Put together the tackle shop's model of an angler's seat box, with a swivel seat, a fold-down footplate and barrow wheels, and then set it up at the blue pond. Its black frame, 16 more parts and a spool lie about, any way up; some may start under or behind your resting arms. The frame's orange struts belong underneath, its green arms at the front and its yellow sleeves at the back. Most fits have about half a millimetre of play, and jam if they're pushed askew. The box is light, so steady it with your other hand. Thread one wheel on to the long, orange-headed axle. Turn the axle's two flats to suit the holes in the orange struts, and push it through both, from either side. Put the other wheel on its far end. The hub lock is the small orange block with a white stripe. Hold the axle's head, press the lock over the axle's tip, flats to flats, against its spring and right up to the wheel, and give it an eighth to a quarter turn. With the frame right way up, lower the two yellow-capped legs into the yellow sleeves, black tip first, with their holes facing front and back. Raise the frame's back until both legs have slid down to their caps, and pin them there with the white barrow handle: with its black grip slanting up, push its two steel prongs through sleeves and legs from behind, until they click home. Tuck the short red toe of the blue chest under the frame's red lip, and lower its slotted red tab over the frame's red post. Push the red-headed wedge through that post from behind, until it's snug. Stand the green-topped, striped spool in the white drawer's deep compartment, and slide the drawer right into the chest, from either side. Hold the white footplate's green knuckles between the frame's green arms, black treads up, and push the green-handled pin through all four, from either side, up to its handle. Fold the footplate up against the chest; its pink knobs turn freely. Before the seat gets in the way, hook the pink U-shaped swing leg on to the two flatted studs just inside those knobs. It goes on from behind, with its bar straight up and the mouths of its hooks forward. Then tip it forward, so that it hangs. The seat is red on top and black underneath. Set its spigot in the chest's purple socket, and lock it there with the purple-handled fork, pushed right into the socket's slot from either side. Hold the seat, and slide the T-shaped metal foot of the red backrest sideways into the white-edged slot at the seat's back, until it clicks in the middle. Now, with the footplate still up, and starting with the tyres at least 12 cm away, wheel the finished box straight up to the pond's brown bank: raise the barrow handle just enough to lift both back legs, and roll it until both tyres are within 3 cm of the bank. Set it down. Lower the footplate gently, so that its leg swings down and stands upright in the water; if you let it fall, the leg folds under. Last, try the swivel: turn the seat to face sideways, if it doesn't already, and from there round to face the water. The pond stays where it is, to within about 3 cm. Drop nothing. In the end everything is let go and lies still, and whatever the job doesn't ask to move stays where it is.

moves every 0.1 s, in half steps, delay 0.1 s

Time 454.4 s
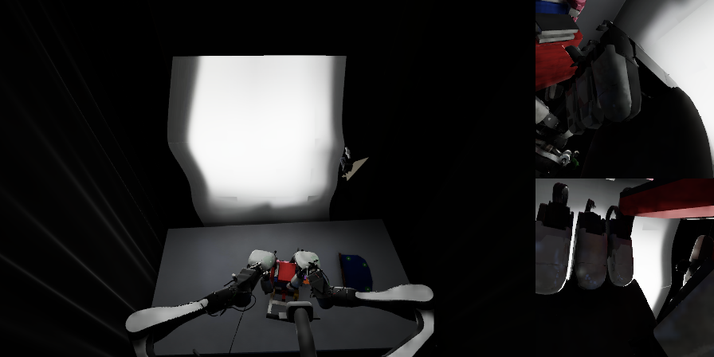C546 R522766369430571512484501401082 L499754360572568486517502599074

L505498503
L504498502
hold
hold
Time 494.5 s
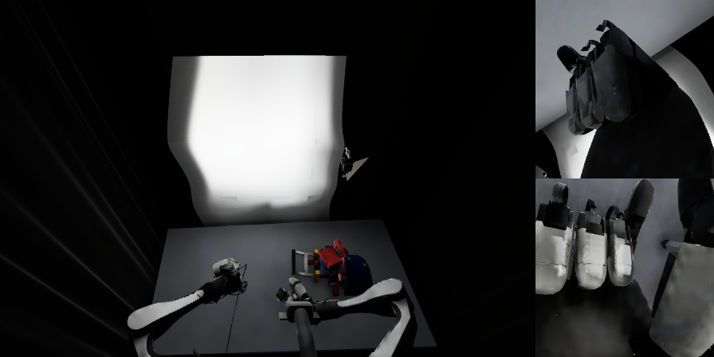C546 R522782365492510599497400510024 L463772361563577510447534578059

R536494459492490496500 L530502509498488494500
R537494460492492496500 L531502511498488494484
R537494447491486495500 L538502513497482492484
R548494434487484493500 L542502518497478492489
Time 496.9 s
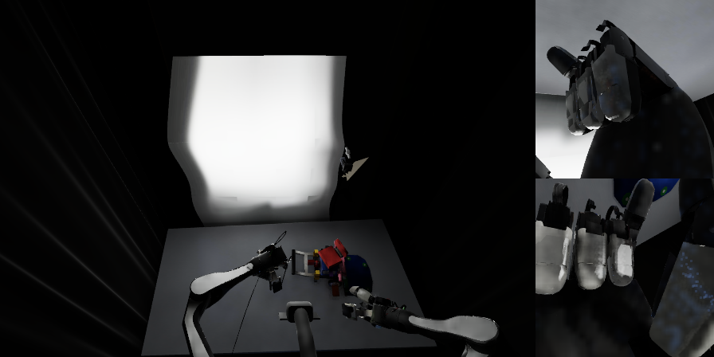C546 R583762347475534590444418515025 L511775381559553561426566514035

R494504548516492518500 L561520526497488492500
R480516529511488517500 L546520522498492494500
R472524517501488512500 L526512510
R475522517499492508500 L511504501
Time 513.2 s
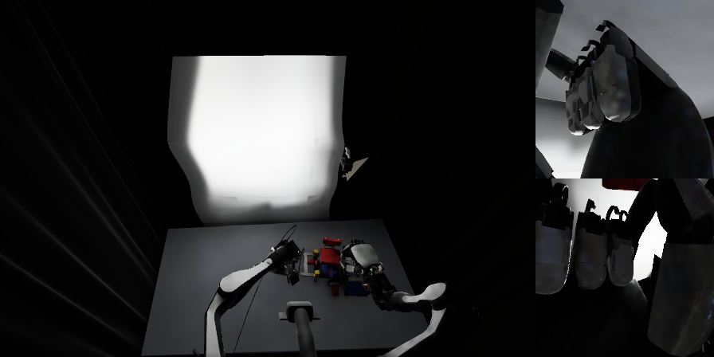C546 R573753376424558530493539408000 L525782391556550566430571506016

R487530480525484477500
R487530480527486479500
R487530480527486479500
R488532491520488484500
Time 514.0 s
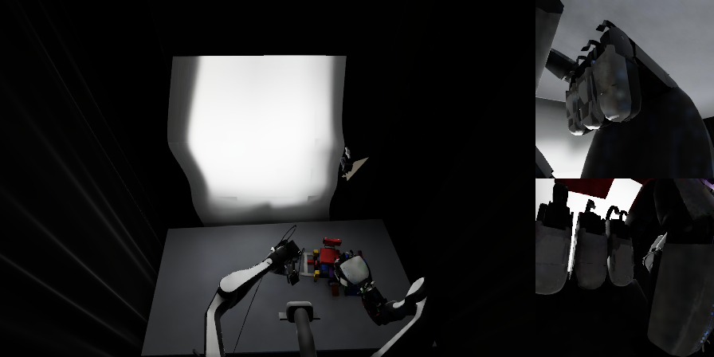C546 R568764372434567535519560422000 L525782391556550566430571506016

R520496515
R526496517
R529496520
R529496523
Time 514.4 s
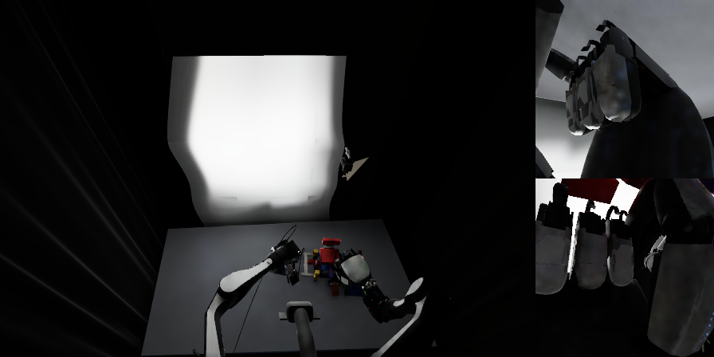C546 R570764374433566534519560422000 L525782391556550567430571506016

R527496525
R524494524
R520494525
R517494525
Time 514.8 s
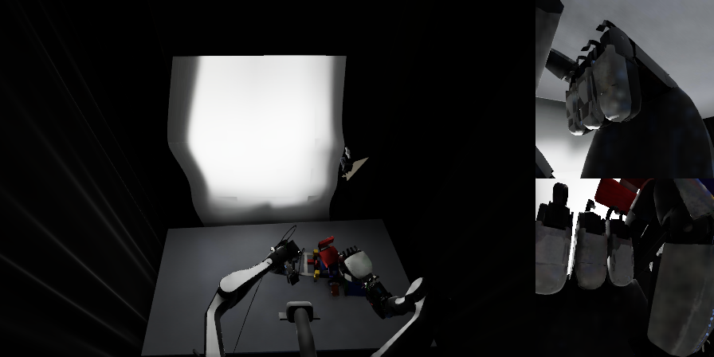C546 R574764377434567535519560422000 L525782391556550567430571506016

R515492526
R513494526
R510494525
R507494525
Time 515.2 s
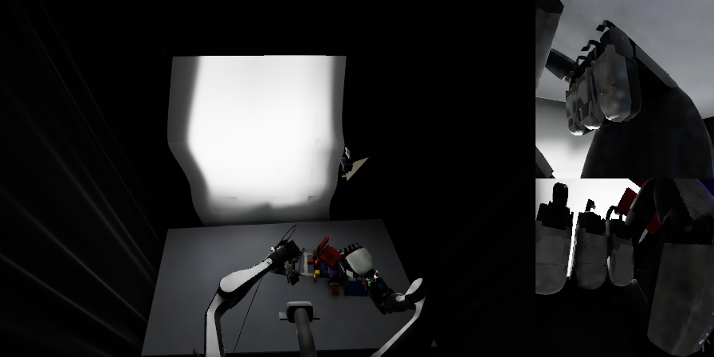C546 R576764381435567535519560422000 L525782391556550566430571506016

R505494526
R504496528
R501496527
R500496526
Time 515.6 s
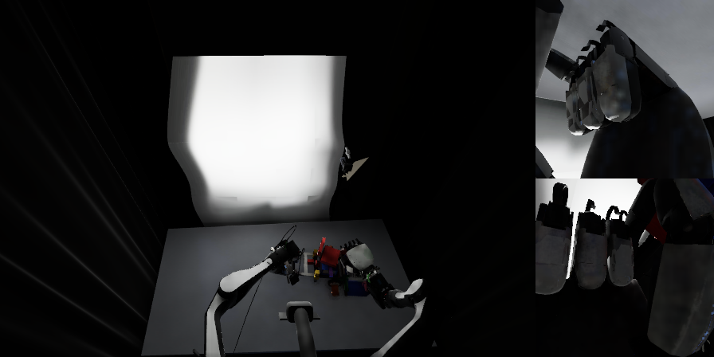C546 R577764386435567536519560423000 L525782391556550566430571506016

R497496525
R496496524
R493496521
R494496515
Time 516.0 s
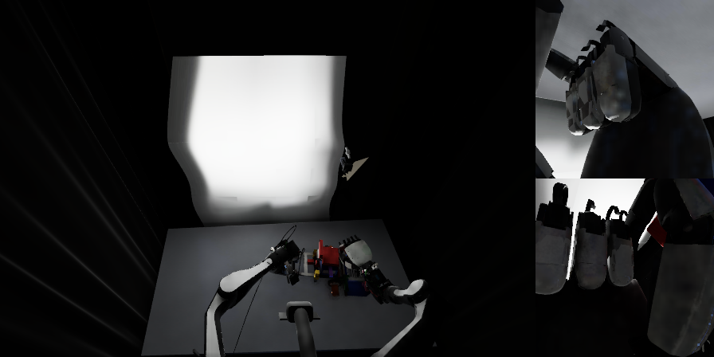C546 R577764390435567536519560423000 L525782391556550566430571506016

R496496514
R494496515
R496496511
R496496508
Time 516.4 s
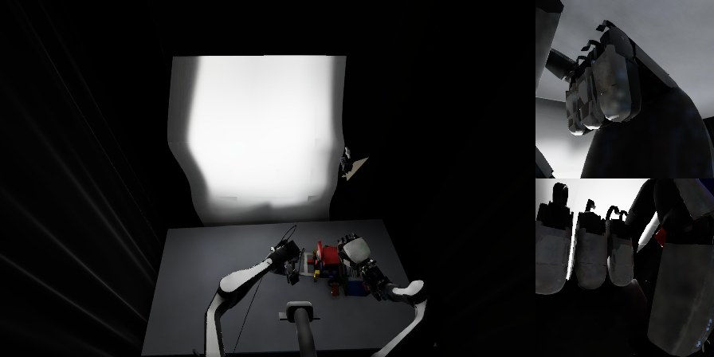C546 R576764393435567536519560422000 L525782391556550566430571506016

R493496508
R494496505
R494496502
R496496501
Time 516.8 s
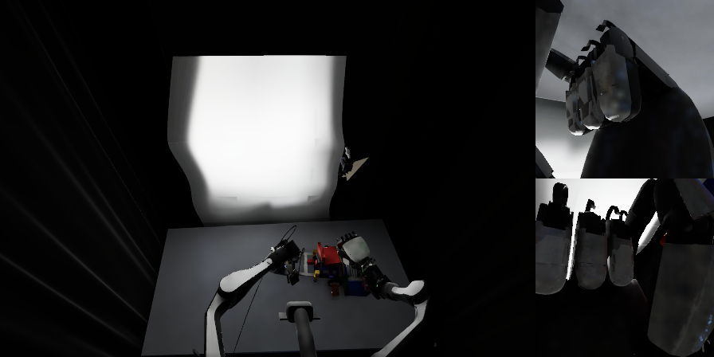C546 R576764394435567536518560422000 L525782391556550566430571506016

R496496501
R497496500
R497496500
R497498500
hold
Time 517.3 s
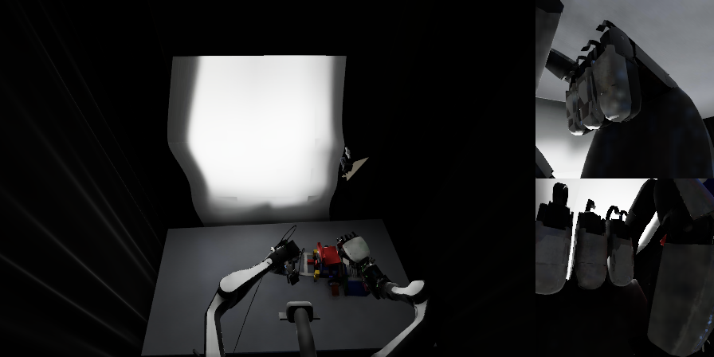C546 R575764394435567536519560422000 L525782391556550566430571506016

R506498501
R517498502
R514500489
R511500479
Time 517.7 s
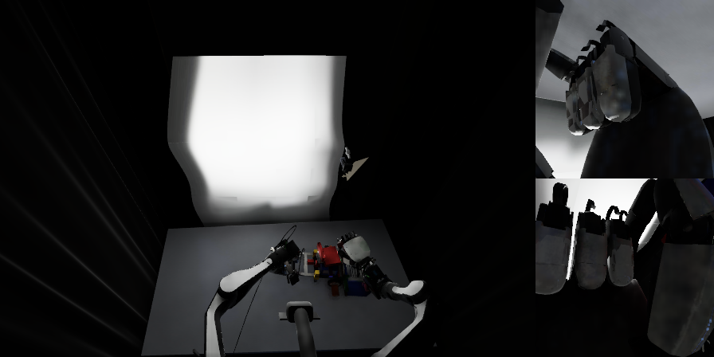C546 R575763394434566536519561423000 L525782391556550566430571506016

R510502471
R510502471
R512500483
R507500489
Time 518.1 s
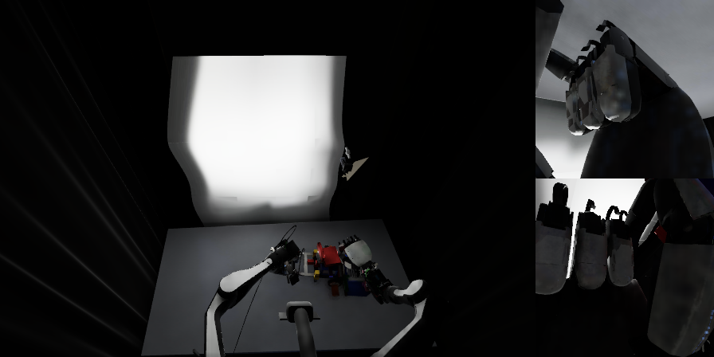C546 R576763389434566536519561424000 L525782391556550566430571506016

R504500492
R501502492
R501502492
R500502490
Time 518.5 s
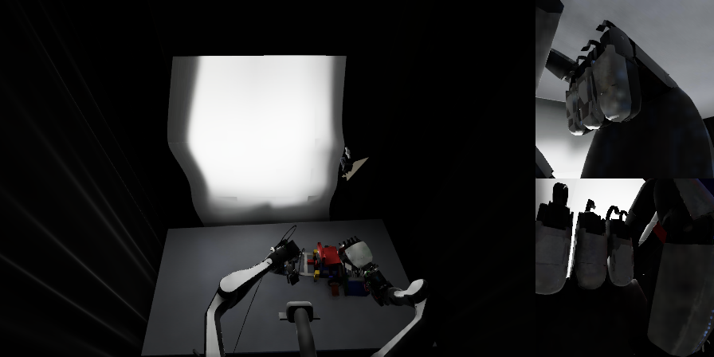C546 R576763388434566537519562424000 L525782391556550566430571506016

R497500490
R496500488
R496500488
R495502491
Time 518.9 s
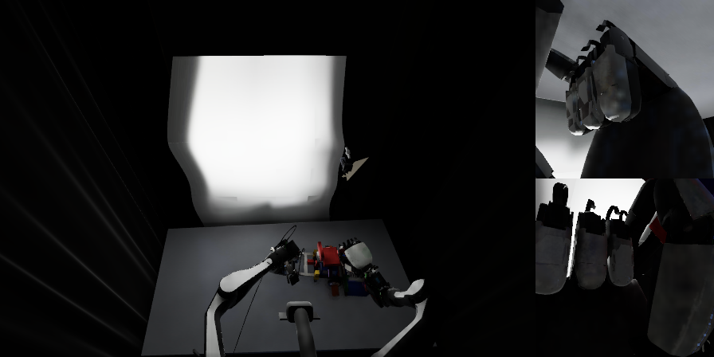C546 R576763387435566538519562424000 L525782391556550566430571506016

R498502494
R499502496
R499502496
R499502496
R500504497
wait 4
L500500500500500500518
L500500500500500500518
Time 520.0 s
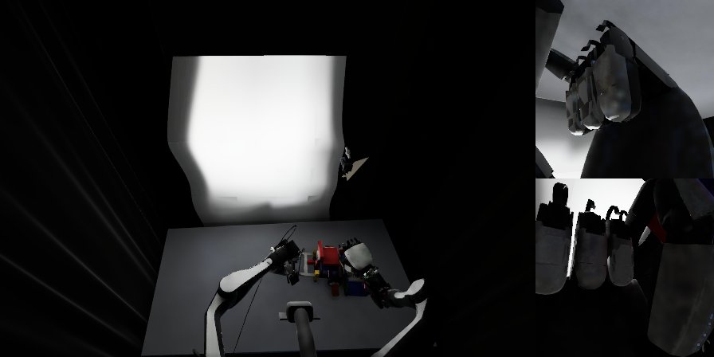C546 R576763386435566537519561423000 L525782391556550566430571506016

L498500501500500500514
L498500501500500500508
L500500500500500500507
L500500500500500500506
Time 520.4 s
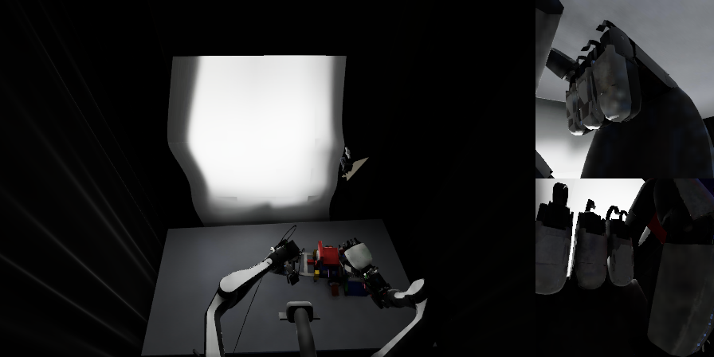C546 R576763386435566537519561423000 L525782391556550566430571506022

L500500500500500500505
L500500500500500500505
L500500500500500500505
L500500500500500500505
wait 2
R523482494 L484486487504504502500
R548466487 L470470475507508505500
R552464492 L469472474505508503500
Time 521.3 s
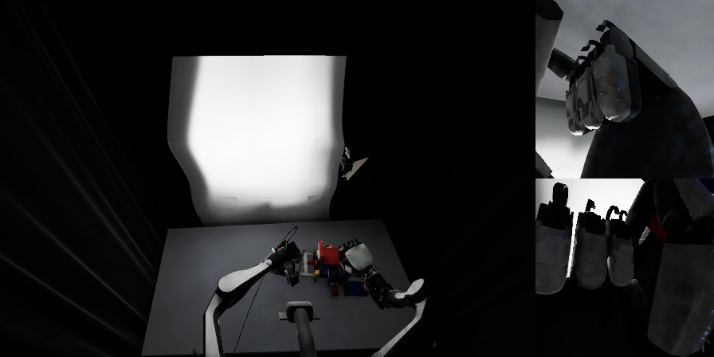C546 R576763384433566535519560422000 L525781389557549565429570509023

R557454488503504495500 L477480490512514509500
R557448475 L486492498517520512500
R548456477 L496496498515518509500
R549454474503502495500 L499498496513520510500
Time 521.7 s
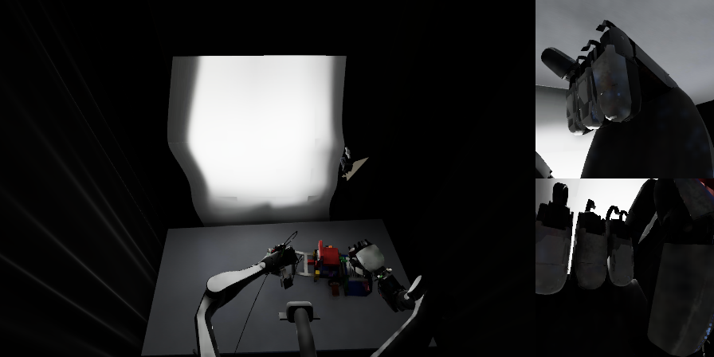C546 R585756380433566534519560422000 L520777387560547564427565521023

R548452470 L499498496516522510500
R541460478498504494500 L499498498515518509500
R523472494499504493500 L497498500507510505500
R512482503502502496500
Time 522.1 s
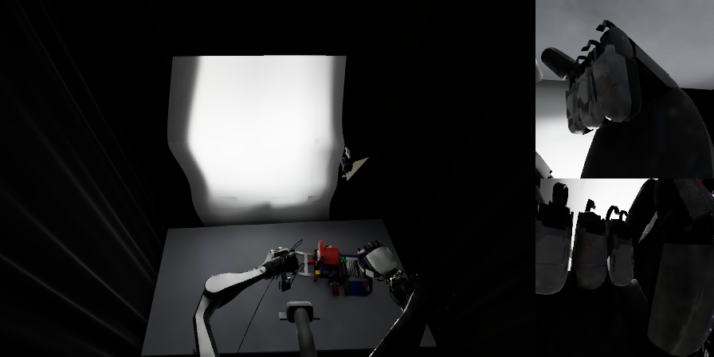C546 R591750374434567533519558421000 L521777386565546560427558535023

R507488505
R507494505
R507494505
R507494505
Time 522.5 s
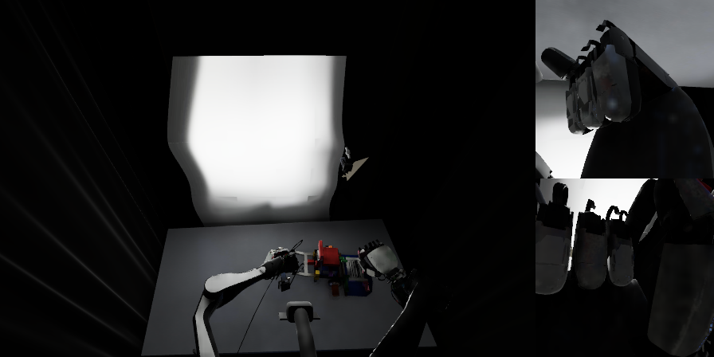C546 R591749374434567533520558421000 L521777386566546560427558536023

R507494505
R504496502
R501498502
hold
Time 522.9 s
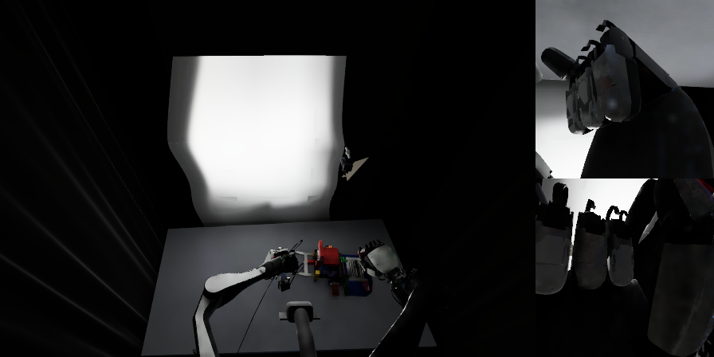C546 R592748375435568534519559421000 L521777386566546560427558536023

hold
hold
R503496526501490492532 L488488491
R506494549502482486532 L476476483
R508492542503486488526 L479480489
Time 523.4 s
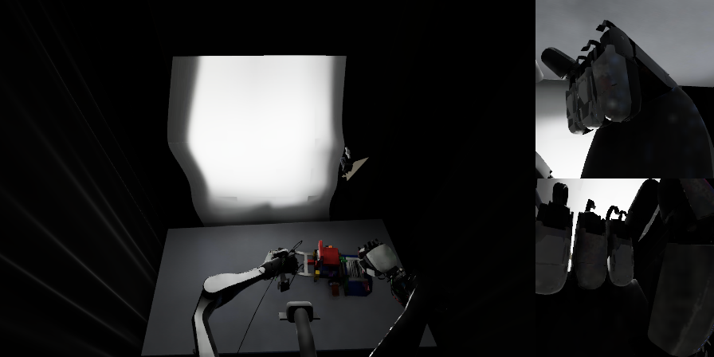C546 R591749376435570530524557421008 L520776385566546559427558537023

R509490544504488489540 L477480490
R503494539501484489540 L480482488
R504496540501486489533 L480480485
R505494529503492495522 L485488494
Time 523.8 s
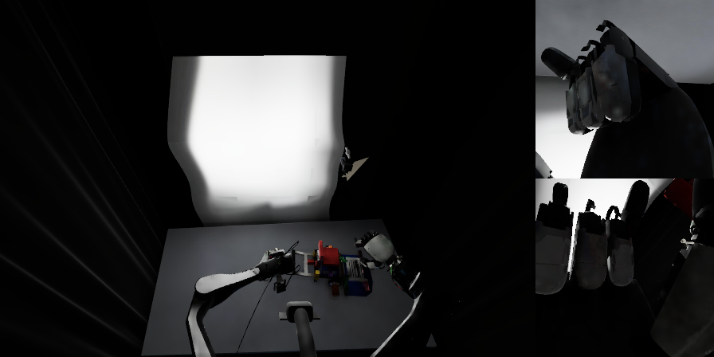C546 R592748383438574525536555425040 L517773382566546559427557537023

R503496523502494496540 L488490494
R501500520499492496540 L489490493
R501500520499492496530 L489490493
R503498520502494496518 L489490496
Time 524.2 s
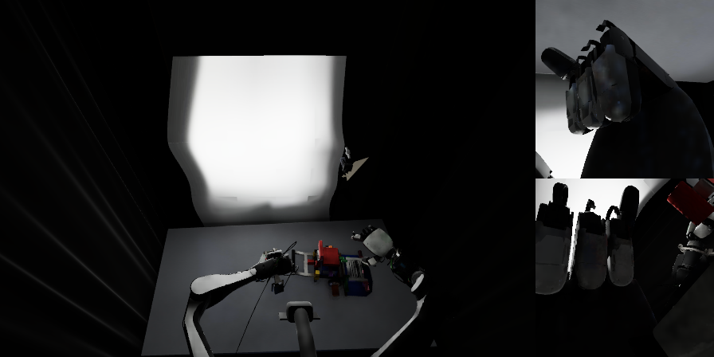C546 R593747388440577522543554428078 L514771381566546559427557537023

R502498519502494496511 L489492496
R501500517502494496507 L491492495
R501498517501494494506 L492492493
R499500511500496497505 L495494497
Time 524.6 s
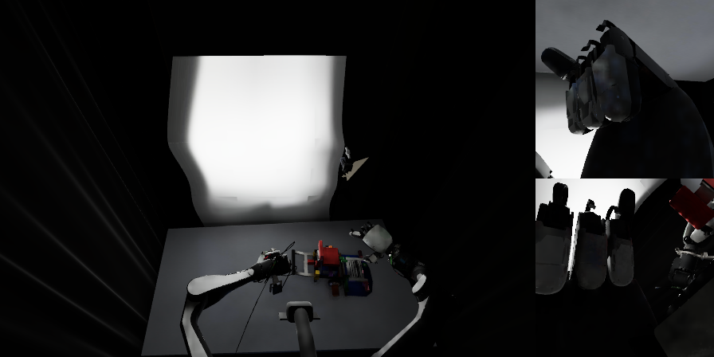C546 R593746391442579520548553430089 L513769380566546559427557537023

R501498507 L497496500
hold
hold
hold
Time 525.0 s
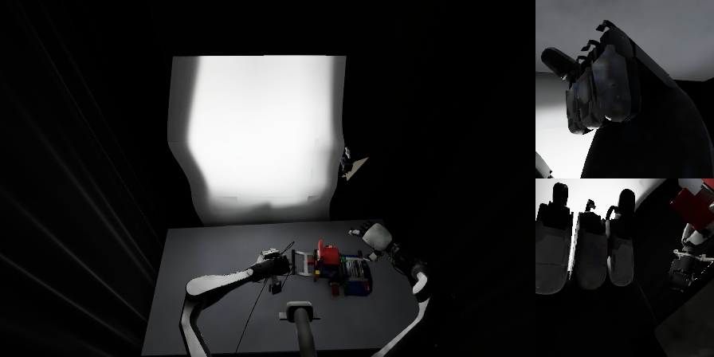C546 R594746393442579520549553431089 L512769379566546559427557537023

hold
L512472531510492490500
L526444561518486481500
L531428578521486475500
L529430582521488475500
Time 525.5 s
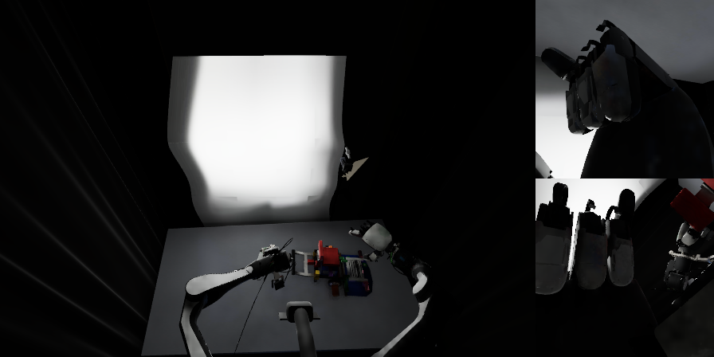C546 R594746393442579520549553431090 L514762386565536567429561536023

L540440576520488477500
L550444576518488478500
L563462560512494483500
L572476545509496485500
